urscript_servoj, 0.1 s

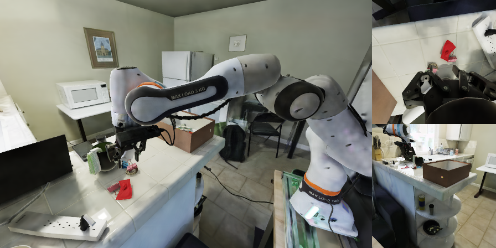R joints 33 42 -4 -62 3 111 46, 676 397 96, 10 7 -99, 29 95 9, 64. Camera 262 676 471, 45 -79 -42, -86 -51 2
servoj([0.5700, 0.7399, -0.0643, -1.0850, 0.0457, 1.9380, 0.8038])
rq_move(67)

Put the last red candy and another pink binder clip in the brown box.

servoj([0.5893, 0.8136, -0.0618, -0.9606, 0.0430, 1.8942, 0.8311])
rq_move(69)
